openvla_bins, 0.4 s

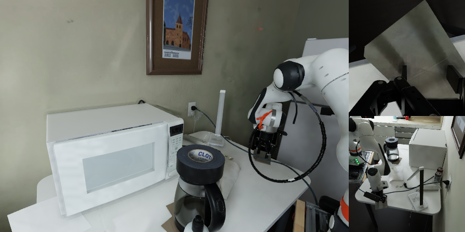R 565 250 1086, -5 96 27, 38 27 -88, 60. Camera 551, 4 -95 -30

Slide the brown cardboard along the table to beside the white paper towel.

127 137 131 128 128 128 173
